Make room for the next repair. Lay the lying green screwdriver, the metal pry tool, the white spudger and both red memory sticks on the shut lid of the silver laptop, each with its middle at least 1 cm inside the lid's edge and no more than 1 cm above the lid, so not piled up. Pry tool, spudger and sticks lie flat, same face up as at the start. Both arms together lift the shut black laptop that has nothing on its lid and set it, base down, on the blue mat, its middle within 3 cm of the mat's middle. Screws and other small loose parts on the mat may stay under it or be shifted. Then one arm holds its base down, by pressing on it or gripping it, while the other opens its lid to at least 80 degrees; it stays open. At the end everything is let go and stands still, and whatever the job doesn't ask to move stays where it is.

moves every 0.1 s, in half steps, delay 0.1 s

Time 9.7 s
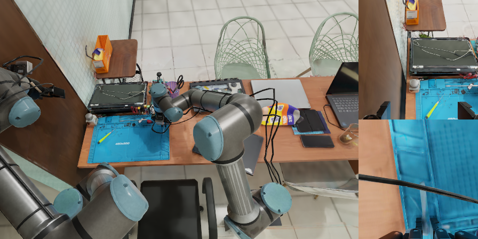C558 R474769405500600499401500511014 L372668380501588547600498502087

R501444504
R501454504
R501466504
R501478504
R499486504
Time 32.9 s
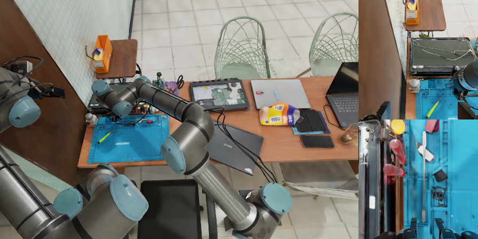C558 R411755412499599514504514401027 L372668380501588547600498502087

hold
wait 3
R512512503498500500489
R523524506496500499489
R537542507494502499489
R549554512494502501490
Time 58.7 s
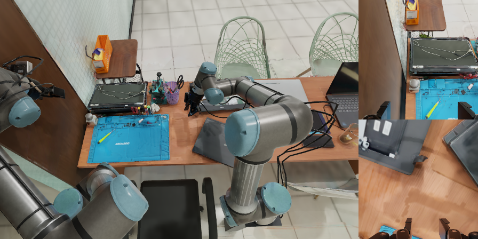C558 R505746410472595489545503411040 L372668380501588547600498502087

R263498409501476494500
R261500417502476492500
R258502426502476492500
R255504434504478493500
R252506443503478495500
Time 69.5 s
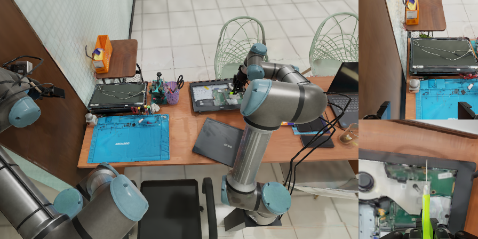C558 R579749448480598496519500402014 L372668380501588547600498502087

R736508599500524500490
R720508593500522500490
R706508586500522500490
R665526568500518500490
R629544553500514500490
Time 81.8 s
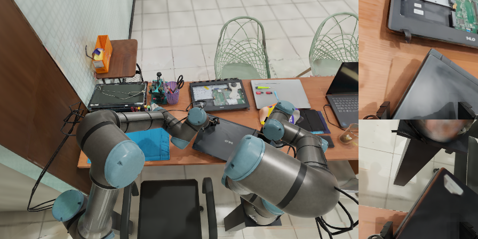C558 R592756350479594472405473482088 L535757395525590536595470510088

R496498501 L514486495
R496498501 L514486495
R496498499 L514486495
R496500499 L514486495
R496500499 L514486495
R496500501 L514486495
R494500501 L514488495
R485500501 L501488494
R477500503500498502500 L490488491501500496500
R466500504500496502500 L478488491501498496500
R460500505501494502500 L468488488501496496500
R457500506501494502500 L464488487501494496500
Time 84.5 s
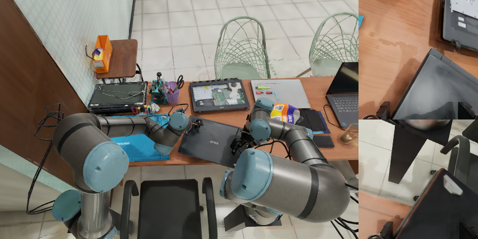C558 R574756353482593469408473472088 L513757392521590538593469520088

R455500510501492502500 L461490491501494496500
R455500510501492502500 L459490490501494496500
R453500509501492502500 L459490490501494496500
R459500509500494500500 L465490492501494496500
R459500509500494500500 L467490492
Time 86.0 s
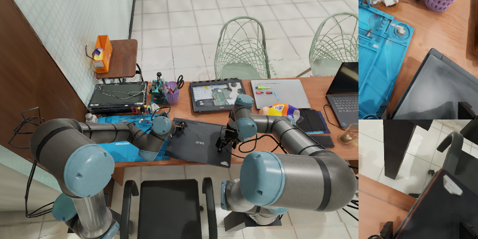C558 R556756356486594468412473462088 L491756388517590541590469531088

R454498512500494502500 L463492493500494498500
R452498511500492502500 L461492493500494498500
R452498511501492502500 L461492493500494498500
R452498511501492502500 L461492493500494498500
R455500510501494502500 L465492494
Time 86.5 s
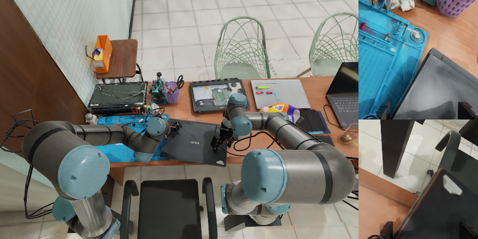C558 R550756358487593467413473459088 L484756387515590541589470534088

R455500510501494502500 L465492494503496497500
R454500512501494502500 L464492496503496497500
R454498512501494502500 L462492495503494497500
R452498511500492502500 L460492495501494496500
R452498511500492502500 L460492495501494496500
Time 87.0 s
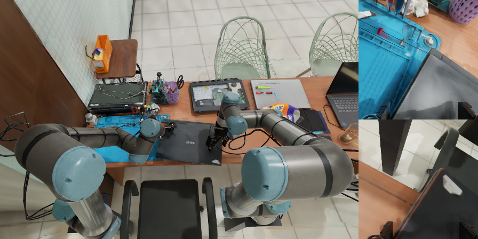C558 R544756359488594467414473456088 L477756386514590542588469537088

R452498511500492502500 L461492493501494496500
R450498511500492502500 L461492493500494498500
R456498510501494502500 L466492494500494498500
R454498512501494502500 L465492494500494498500
R454498512501494502500 L464492496500494498500
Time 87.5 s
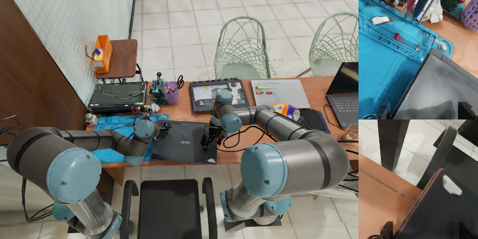C558 R538756361490593466416473452088 L470756385512590542586469541088

R452498513501492502500 L462492495503494497500
R450498513500492502500 L460492495503494497500
R450498513500492502500 L460494495503494497500
R450498513500492502500 L460494495501494496500
R448498510500492502500 L460494495500494498500
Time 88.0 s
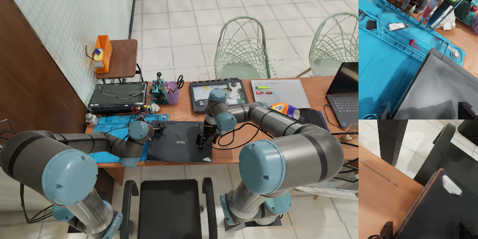C558 R532756363491594466418473449088 L463756384510590543584469544088

R453498509501494502500 L464494496
R453498509501494502500 L464492496500496498500
R452498511501494502500 L464492496501496496500
R452498513501492502500 L462494497501494496500
R449498515500492502500 L460494497503494497500
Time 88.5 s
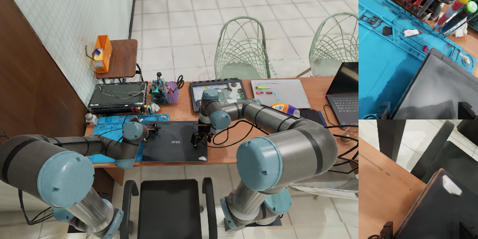C558 R526756364492594466420473446088 L456756383509590543583470547088

R447498514500492502500 L460494497503494497500
R448498512500492502500 L460494497502494499500
R448498512500492502500 L460494497500494498500
R453498509500494502500 L466494496500494498500
R452498511500494502500 L466494496500494498500
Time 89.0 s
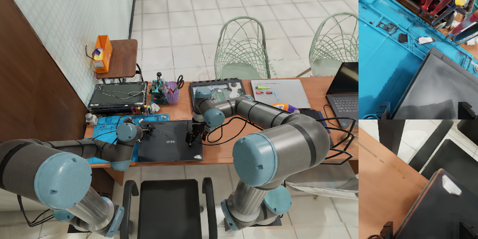C558 R519756366494594465422473443088 L449756383507590544581469550088

R452498511500494502500 L464494496500494498500
R450498513500492502500 L462494495501494496500
R448498512501492502500 L460494497501494496500
R448498512501492502500 L460494497503494497500
R446498512501492502500 L460494497503494497500
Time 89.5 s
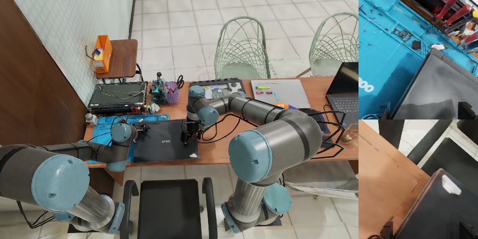C558 R514756368495593465424473441088 L443756382506590543579469553088

R446498512500492502500 L459494499502494499500
R450498511500492502500 L464494498
R450498511500494502500 L463494499500496498500
R450498511499494504500 L463494499500496498500
R448498510499494504500 L461496499500496498500
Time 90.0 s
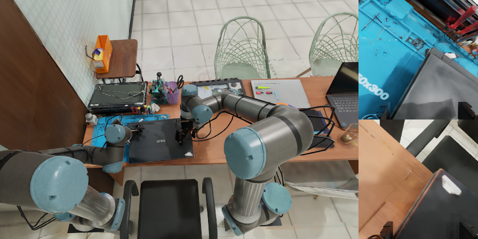C558 R506756370496594465426474437088 L435756381504590544577469556088

R446498512499494504500 L459496499500494498500
R446498512500494502500 L459496499501494496500
R444498511500494502500 L457496498503494497500
R444498511500494502500 L457496500503496497500
R451498509500494502500 L463496499502496499500
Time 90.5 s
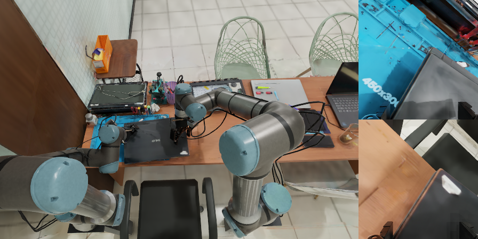C558 R499756372497593465429473435088 L428756381503590544575469559088

R449498506 L464494504
R449498506 L464494506
R447498506 L461494507
R445498506 L461496507
R443498505 L459496507
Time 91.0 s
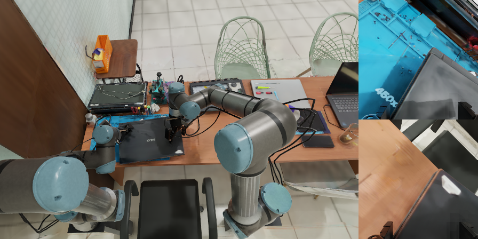C558 R493756374498593464430473434088 L421756381501590544574469560088

R444498503 L459496507
R442498503 L459496507
R448496502 L463496508
R448498502 L463498508
R448500504 L463500508
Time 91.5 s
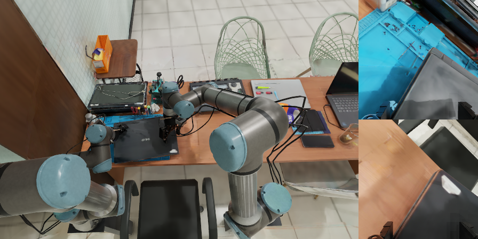C558 R486756374498593464430473434088 L415756382501590544574469560088

R446502504 L461502507
R445504506 L461504509
R443504505 L459504509
R443504505 L461504509
R446504504 L461504509
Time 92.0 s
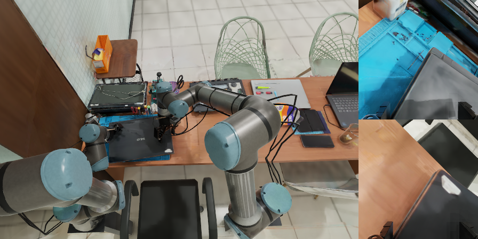C558 R479757376498593464430473434088 L407756383501590544574469560088

R450502503 L465504508
R452504503 L470506507
R456506502 L473508508
R460508503 L476508507
R463510501 L480510508
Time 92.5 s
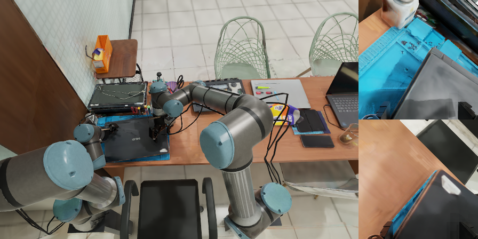C558 R473758376498593464430473434088 L402757384501590544574469560088

R465508502 L482508506
R467508500 L484508507
R469506501 L486508505
R471506501 L488506505
R473504500 L491506504
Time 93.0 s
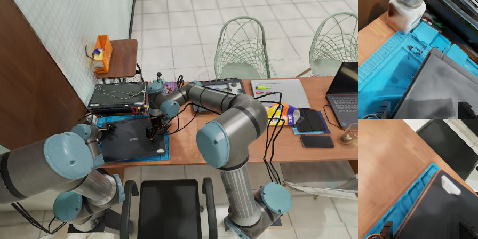C558 R469760377498593464430473434088 L398759384501590544574469560088

R475504500 L493506504
R477504501 L493504504
R479502501 L495504505
R479502501 L495504503
R482502500 L497504503
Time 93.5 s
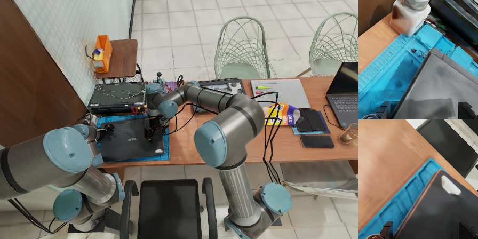C558 R467761377498593464430473434088 L395760385501590544574469560088

R482502500 L499502504
R482500500 L499502504
R482500500 L499502504
R484500500 L499502504
R484500500
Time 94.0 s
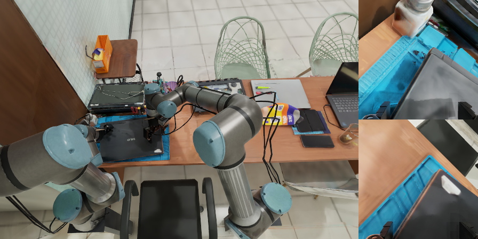C558 R465762377498593464430473434088 L394761385501590544574469560088

R484500500 L500502502
R484500498 L500502502
R484500498 L500502502
R484500498 L499502504
R484500500 L501502504
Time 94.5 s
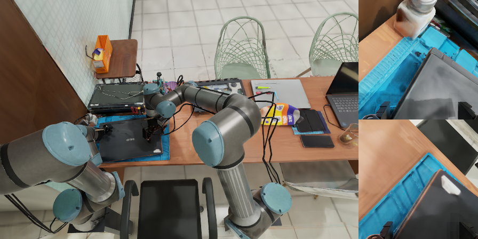C558 R464762378498593464430473434088 L393761385501590544574469560088

R484500500 L501502502
R486498499 L503500503
R488498499 L505500503
R490496498 L508498502
R490496498 L508498502
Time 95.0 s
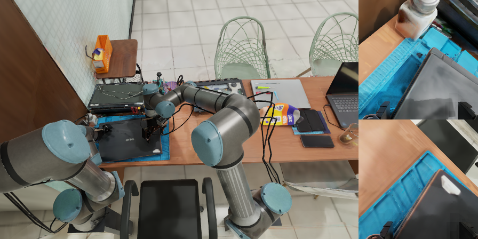C558 R463763378498593464430473434088 L392762385501590544574469560088

R490496498 L508498502
R490496498 L508498502
R490496498 L508498502
R490496498 L508498502
R490496498 L508498502
R490496498 L508498502
R490496498 L508498502
R490500500 L508502502
R490502500 L507504504
R489504502 L505506503
R489506502 L505508503
R489506502 L505508503
R489504502 L505506503
R490502500 L505506503
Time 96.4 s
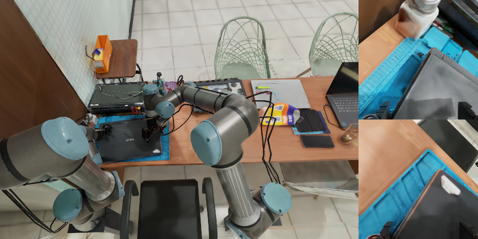C558 R463764378498593464430473434088 L392763385501590544574469560088

R490502500 L508506502
R490504500 L508506502
R490504500 L508506502
R490506500 L508506502
R490506500 L508506502
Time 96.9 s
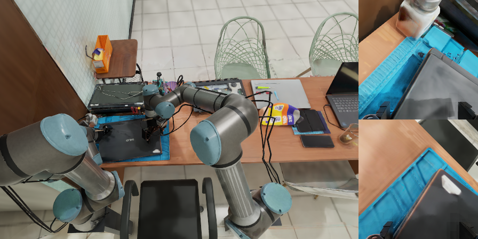C558 R463765378498593464430473434088 L391764385501590544574469560088

R490506500 L508506502
R492504500 L506508501
R492504498 L506508501
R492504498 L506506501
R492502498 L508504502
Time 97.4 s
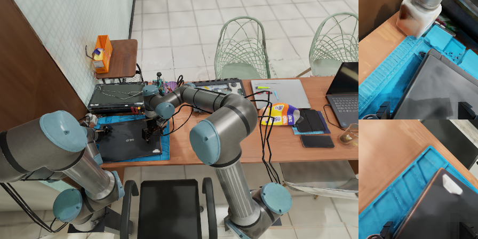C558 R463766379498593464430473434088 L391765385501590544574469560088

R492502498 L508502502
R495502497 L508500502
R495502497 L508500502
R495502497 L508498502
R495502497 L508498502
R495500497 L508498502
R495500497 L508498502
R495500497 L508498502
R495500497 L508498502
R495500497 L508498502
R495500497 L508498502
R500500498 L502498500
R506500499 L494498499
R513500499 L488498499
